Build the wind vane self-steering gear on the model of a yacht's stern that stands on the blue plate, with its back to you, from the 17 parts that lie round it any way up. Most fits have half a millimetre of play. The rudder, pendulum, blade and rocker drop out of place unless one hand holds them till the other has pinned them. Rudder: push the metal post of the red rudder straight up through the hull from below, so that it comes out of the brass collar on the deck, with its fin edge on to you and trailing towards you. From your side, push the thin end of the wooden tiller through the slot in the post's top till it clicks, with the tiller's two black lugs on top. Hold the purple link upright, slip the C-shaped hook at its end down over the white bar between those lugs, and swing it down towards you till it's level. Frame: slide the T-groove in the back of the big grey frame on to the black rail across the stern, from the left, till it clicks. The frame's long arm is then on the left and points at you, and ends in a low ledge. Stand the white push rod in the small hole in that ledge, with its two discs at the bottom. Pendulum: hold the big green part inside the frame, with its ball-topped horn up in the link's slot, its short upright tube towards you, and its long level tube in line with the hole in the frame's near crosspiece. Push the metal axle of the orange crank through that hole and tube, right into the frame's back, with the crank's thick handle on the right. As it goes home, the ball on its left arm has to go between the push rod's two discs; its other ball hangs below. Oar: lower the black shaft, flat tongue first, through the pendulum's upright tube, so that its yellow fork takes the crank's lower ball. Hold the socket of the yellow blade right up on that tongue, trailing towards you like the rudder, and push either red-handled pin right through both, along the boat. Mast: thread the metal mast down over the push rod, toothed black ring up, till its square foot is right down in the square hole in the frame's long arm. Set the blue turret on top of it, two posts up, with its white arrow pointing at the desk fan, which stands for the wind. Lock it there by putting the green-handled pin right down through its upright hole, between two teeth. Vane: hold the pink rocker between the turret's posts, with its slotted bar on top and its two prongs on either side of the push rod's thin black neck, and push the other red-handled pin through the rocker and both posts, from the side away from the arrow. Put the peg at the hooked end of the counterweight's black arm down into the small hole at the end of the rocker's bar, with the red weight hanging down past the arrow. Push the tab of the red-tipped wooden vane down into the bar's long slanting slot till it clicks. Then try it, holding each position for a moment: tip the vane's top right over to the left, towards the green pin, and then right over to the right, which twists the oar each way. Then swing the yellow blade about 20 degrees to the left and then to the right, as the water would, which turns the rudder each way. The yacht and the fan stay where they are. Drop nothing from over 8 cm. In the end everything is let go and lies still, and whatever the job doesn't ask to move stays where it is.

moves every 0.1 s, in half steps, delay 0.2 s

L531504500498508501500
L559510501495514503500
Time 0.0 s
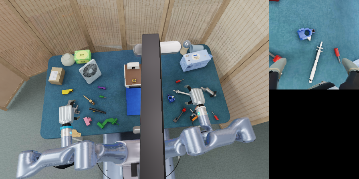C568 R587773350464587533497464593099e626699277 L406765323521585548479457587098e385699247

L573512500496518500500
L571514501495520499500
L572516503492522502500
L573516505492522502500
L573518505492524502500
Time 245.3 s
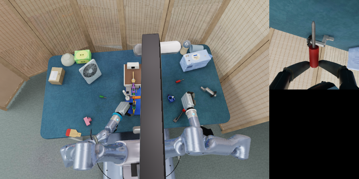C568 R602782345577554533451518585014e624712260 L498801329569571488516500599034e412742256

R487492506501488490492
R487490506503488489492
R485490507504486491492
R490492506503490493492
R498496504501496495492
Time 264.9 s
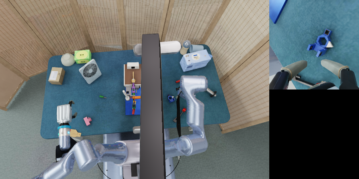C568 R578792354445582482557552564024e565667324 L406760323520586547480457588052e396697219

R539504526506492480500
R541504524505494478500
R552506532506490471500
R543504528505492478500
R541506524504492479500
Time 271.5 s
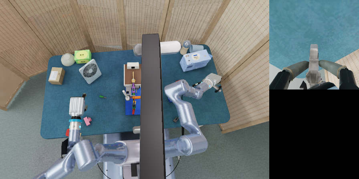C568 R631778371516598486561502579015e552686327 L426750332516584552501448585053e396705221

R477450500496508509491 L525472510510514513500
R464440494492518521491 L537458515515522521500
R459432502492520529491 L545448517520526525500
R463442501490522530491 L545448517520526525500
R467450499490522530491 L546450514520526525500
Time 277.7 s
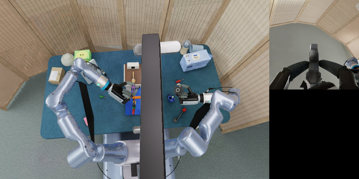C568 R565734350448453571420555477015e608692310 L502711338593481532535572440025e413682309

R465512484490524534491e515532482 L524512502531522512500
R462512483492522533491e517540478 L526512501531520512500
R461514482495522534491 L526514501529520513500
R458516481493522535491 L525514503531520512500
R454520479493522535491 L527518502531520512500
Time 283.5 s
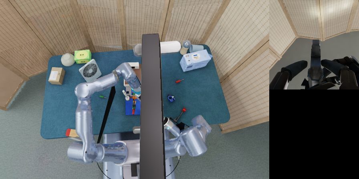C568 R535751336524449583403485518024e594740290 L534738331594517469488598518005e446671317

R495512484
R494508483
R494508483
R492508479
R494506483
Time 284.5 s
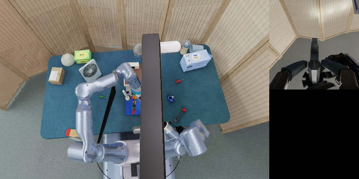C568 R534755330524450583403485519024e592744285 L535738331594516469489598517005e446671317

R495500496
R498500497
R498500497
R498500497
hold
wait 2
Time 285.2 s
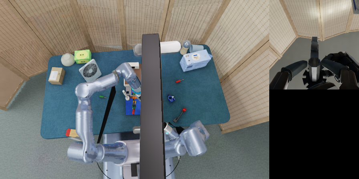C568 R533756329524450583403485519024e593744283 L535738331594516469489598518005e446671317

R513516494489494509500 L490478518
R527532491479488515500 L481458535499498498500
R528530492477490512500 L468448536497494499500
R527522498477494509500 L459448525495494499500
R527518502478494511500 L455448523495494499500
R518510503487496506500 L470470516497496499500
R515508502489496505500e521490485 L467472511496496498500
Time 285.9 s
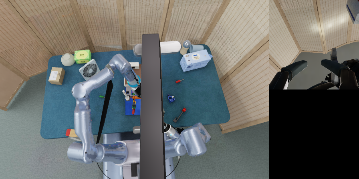C568 R539762328521469593404477514024e594744280 L528727338595515471490598516005e443668316

R519514505481494507500e527488483 L454462509493494497500
R525516506478496506500 L443454518493490497500
R516510504488498503500 L466470509495494496500
R515510502486498504500 L464474506495496496500
R516514504478496506500 L449468505492494495500
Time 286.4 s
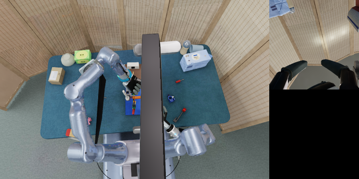C568 R543765329519484597405473514024e599742278 L518718342596512476491599512005e437665313

R522514505476496507500 L436460511492490495500
R514510503488496503500 L461476505496496498500
R513510502488498503500 L459480502495496496500
R514512503480498505500e526480496 L445476498494494494500
R519514505475498506500e531472497 L428472501492492495500
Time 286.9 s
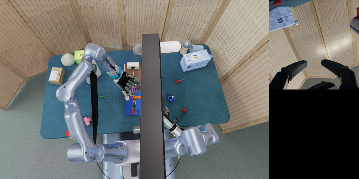C568 R546768330516500599406470515024e603738278 L507711344598507480494599508005e430663311

R515508505485498502500 L457482498496496498500
R515508505483498503500 L456492496496496498500
R515514505475498506500 L442494493497496495500
R518514506477500505500 L431496498495494496500
R519516507473500505500 L446512495496496498500
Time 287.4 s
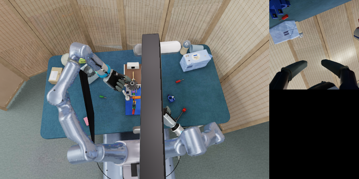C568 R550771331513519597407468519024e608733279 L494706344599503484498600505005e422662307

R520518509466500509500 L456530496
R523518512463504508500 L474524499
R522518513462506507500 L491508501
R519518512462506507500
R519518512464508506500e524454509
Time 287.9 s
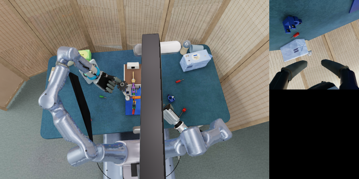C568 R554775333512544589410467529024e614726282 L483709344599502487499600503005e415664304

R519518512464512506500e521456504
R521518515465514505500
R518518517466516506500
R515516517466518506500
R512516516468522505500
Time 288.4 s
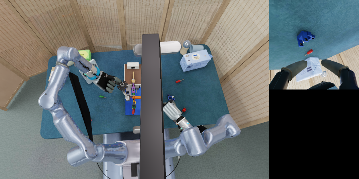C568 R559781336515574566417474549025e619715285 L483709344599501487499600503005e415664304

R511516519470524504500
R509516518471526506500
R507516519473526505500
R505518520476530503500e496504505
R504516521478532502500e493516504
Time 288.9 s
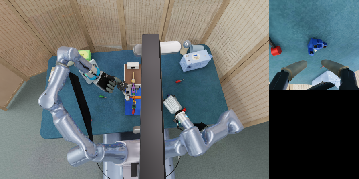C568 R562785340522589539431486571025e619709289 L483709344599501487499600503005e415664304

R500520519480534505500
R499522522483536503500
R498526520490526499500
R497526514497512499500
R502524511501506497500
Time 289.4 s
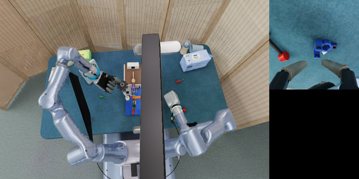C568 R564791346530594517454499589025e616715292 L483709344599501487499600503005e415664304

R502518508501506497500
R500514507
R501512506499504498500
R501512506500504496500
R500512507
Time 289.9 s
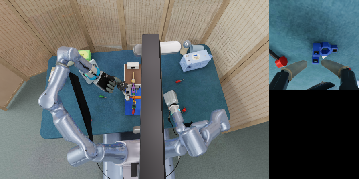C568 R565796348533593514460500592025e612721293 L483709344599501487499600503005e415664304

R501512506501502497500
R500506504
hold
Re502504492
Re502502492
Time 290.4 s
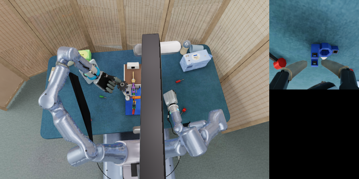C568 R565798349536592514462501592025e610723293 L483709344599501487499600503005e415664304

hold
hold
hold
L500504500499500498500
L500508500
L500510500
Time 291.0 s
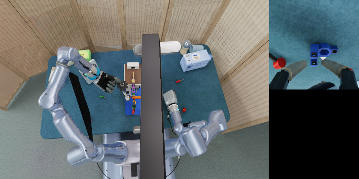C568 R565798350536592514462501592025e610724293 L483709344599501487499600503005e415664304

L501510502
L501512502
L501512502
L499512503
L499510503
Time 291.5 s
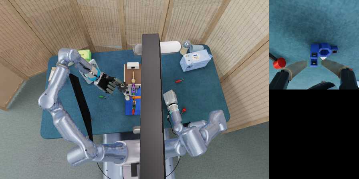C568 R565798350536592514462501592025e610724293 L483712343599500487500600502005e414666304

L499506503
hold
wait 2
L505502501
L513502502
L509502499
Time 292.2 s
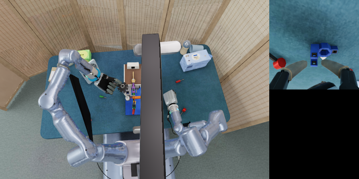C568 R565798350536592514462501592025e610724293 L483714344599500487500600502005e413666304

L510502501
L512502500
L510500501
L510500501
L513502502
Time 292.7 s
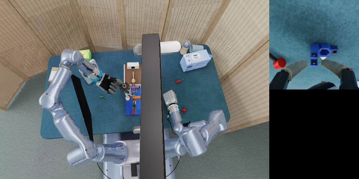C568 R565798350536592514462501592025e610724293 L486714344599500487500600502005e414667305

L510502501
L504500500
hold
hold
hold
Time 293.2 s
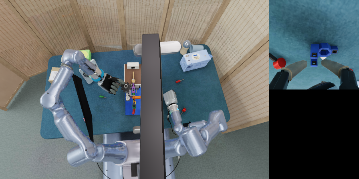C568 R565798350536592514462501592025e610724293 L487715344599500487500600502005e415667305

hold
L500504500498502501500
L500510500
L501514497
L499512498
L498512501
L498514501
L500510500
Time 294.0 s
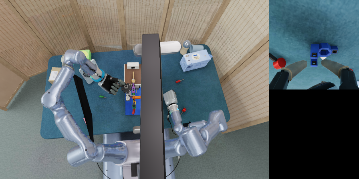C568 R565798350536592514462501592025e610724293 L488717344599501486499600502005e415668306

hold
hold
hold
L500518500
L500538500
L498544501
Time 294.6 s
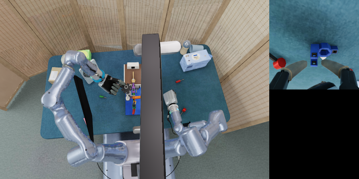C568 R565798350536592514462501592025e610724293 L488718344599501486499600502005e415668306

L496546498
L493540497
L499522498
L499520498
L500518500
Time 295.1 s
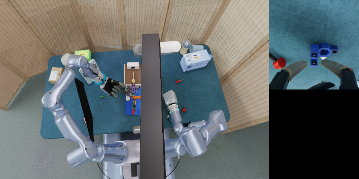C568 R565798350536592514462501592025e610724293 L488727344599501486500600502005e413672306

L500512500
L499510498
L497512499
L497512499
L500512500
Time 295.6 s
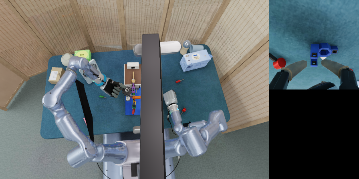C568 R565798350536592514462501592025e610724293 L488730344599501486500600502005e413674307

L500512500
L500508500
hold
hold
hold
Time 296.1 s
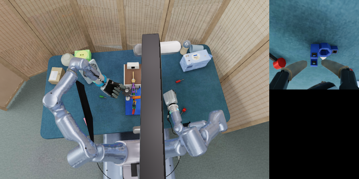C568 R565798350536592514462501592025e610724293 L488732344599501486499600502005e413675307

L497504499498498501500
L497510499
L497512499
L499514498
L499514498
L499514498
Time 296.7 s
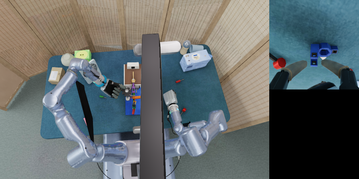C568 R565798350536592514462501592025e610724293 L488734344599501487499600501005e412676307

L499508498
L498504497
L498502497
hold
hold
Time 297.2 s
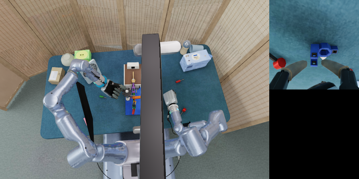C568 R565798350536592514462501592025e610724293 L488736344599501487499600502005e412677307

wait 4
L499508498
L499514498
L499516498
L500514500
L501514502
L501514502
L501512502
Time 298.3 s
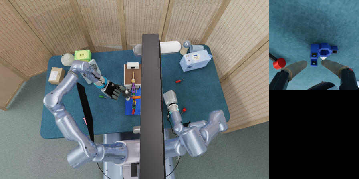C568 R565798350536592514462501592025e610724293 L487739344599501487499600501005e412678307

L501506502
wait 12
L500502500
L499500498
L499500498500500500514
L500500500498500501514
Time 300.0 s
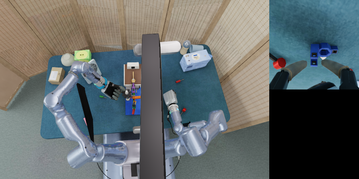C568 R565798350536592514462501592025e610724293 L487740344599501487499600501005e412679307

L500500500498500501508
L502498503
L502498503
L502498503
L495498503
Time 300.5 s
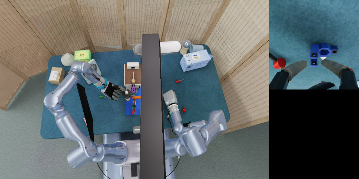C568 R565798350536592514462501592025e610724293 L487740343599502487498600500008e412679307

L486498504
L474498504
L469498507
L478498506
L482496504
L482496504
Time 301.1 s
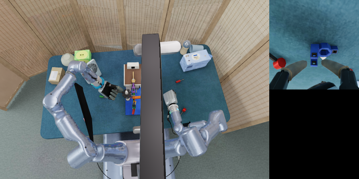C568 R565798350536592514462501592025e610724293 L482741344599502486498600500008e411679306

L482496504
L483496503
L484496505
L484496505
L486496504
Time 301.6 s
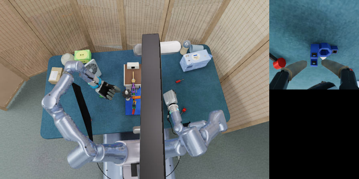C568 R565798350536592514462501592025e610724293 L478740344599502486498600500008e409679306

L490496503
L495496503
L498496501
L498496501
L499496503
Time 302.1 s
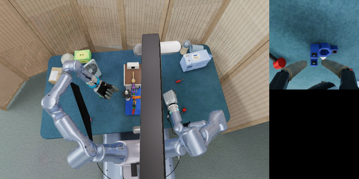C568 R565798350536592514462501592025e610724292 L476740345599502487498600500008e409680305

L499496503
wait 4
R504494500496512509500 L495518503498484497500
R512486500495524519500 L488536507493468492500
R515486502495530522500 L481542507492464491500
R520494502496532521500 L484536508492464491500
R517498501496532521500 L485532507492464491500
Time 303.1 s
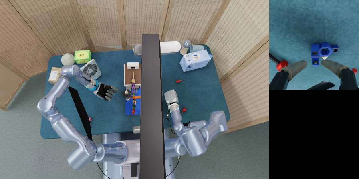C568 R566797349530595510469500595025e611724292 L475743346600499498501600498008e405681302

R513500499496530521500 L487530506492464491500
R512500500499530522500e497522469 L487528506492464491500
R512502500499532522500e495526465 L487526506491464489500
R511502498500532523500 L486524504489464490500
R511502498502532522500 L488524503488466488500
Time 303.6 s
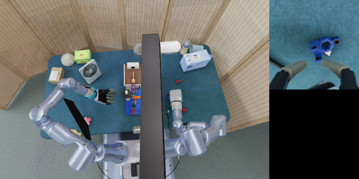C568 R570796350513599501496499600026e611727287 L472751347595492531511599492008e396685292

R513502499503532520500 L489522505490466487500
R513502499503532520500 L489524505490466487500
R513504499504532518506 L490522503487466487500
R512504497506532517506 L491522505487466487500
R512504497507532519508 L492520502487466487500
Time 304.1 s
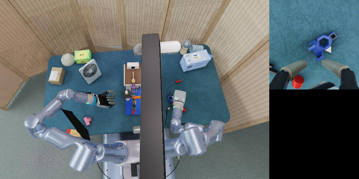C568 R572796350492600503527499596026e607734280 L469757349577487562526596487008e391688284

R513502499507532519507e475530471 L492520502486466485500
R515502498508534516509e470530474 L492520502488468484500
R511504498510534517507 L492520502488468484500
R512504497510532517508 L492518502486466485500
R515504498511532514506 L493518504486468485500
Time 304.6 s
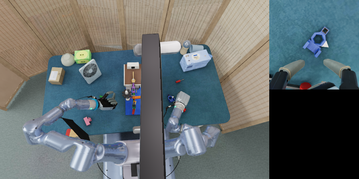C568 R575797350478597514553500585034e601741275 L466762350553487584543590487008e388692278

R515504498511532514507 L490518503488468484500e496526482
R512506497511532514505e477512505 L490518503487468482500e496528482
R514506496513532513500e479510512 L494516501487470482500
R512506497513530511500 L492518502487468482500
R508510498515530510500 L492518502487468482500
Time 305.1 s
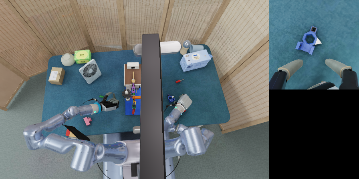C568 R578798350471591531574501568041e595745272 L464765351528492596557582490008e387696274

R508510498516530511500 L490518503486468481500
R504514495510522508500e480506517 L495512503489478486506
R501516497508516505500e492500529 L497510499492486491506
R496514500505510501500 L497506499493488492500
R496514498503508501500 L497508499495488491500
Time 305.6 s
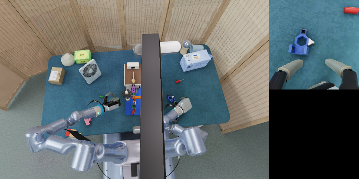C568 R581800349473582550589502546041e588749273 L462769352502501600570571498009e387701272

R495514499504508502500 L498508501496488493500
R498510501505508501500e494496525 L498506501497492495500
R497506502e501494525
hold
hold
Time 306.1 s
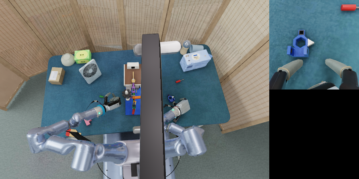C568 R579803349475579556592502539041e585749277 L461771353493505600574567502010e387703271

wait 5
L497506502492486491500
L492512502487474482500
L492516502486470481506
Re509490523 L489518502486470481506
Re511488526 L490516503488470479506
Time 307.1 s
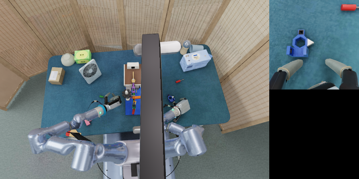C568 R580803349476579556592501539041e585749278 L460772353482513597579561507011e388705271

L490516503486470478505
L490514503486470478505
L489514505488472479505
Re508490521 L489514505488472479505
Re508488525 L489514505486470478505
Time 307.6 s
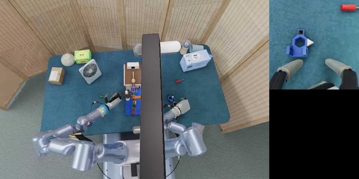C568 R580803349476579556592501539041e586748281 L457777354461530587585547522015e390713268

L489514505488470477505
L489514505488470477505
L488516503488470477505e513526494
L489514505488472477500
L487512506490474480500
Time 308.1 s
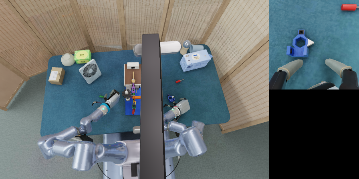C568 R579803349476579556592501539041e586747283 L454780355449546572586535538017e393720265

Re506490517 L484516505489470478500
Re505490520 L486518504491470477500
L486518504490472476500
L486518504490472476500
L483518506491470477500
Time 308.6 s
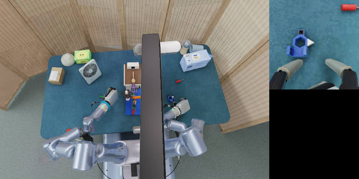C568 R580803349476579556592501539041e587746286 L451785356444566551578521559018e397728262

L484520505490470476500
L484520505490470476500
L483520506493472476500
L482522504493472476500
L480524505493470476500
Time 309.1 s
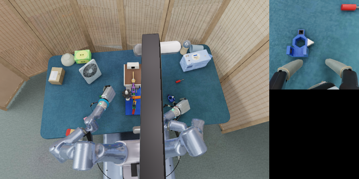C568 R580803349476579556592501539041e587746286 L447789357450581531564511576018e403735259

L480524505493470476500
L478528506492470475500e518516496
L475530506493472476500e515512498
L483516506498484489500
L489512505500490493500
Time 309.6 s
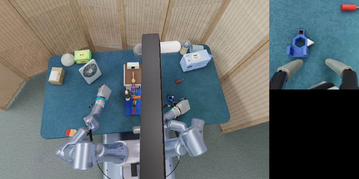C568 R580803349476579556592501539041e587745286 L442796358463592514545505589018e409740257

L489514505499492491500
L483516503499492494500e499500503
L490512503499492494500
L490510503
L493508504500496496500
